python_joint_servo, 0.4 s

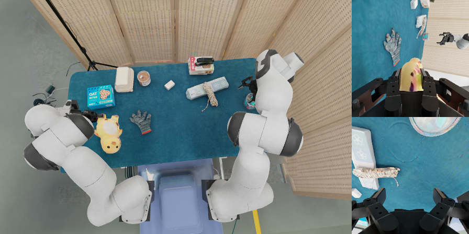R joints 12 28 -42 -104 39 98 -30, 538 -391 188, -14 48 -87, -87 -47 -12, 85. L joints 31 38 19 -104 -49 73 18, 423 448 155, 3 -95 -32, 11 -31 94, 32. Camera 75 20 1170, 32 -1 -95, -2 -100 0
right.servo_j([0.218, 0.494, -0.729, -1.807, 0.679, 1.710, -0.516])
right.gripper.move(0.085)
left.servo_j([0.538, 0.657, 0.336, -1.815, -0.864, 1.273, 0.307])
left.gripper.move(0.032)

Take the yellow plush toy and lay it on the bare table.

right.servo_j([0.088, 0.620, -0.708, -1.655, 0.706, 1.625, -0.500])
left.servo_j([0.584, 0.749, 0.341, -1.722, -0.859, 1.260, 0.318])
left.gripper.move(0.000)
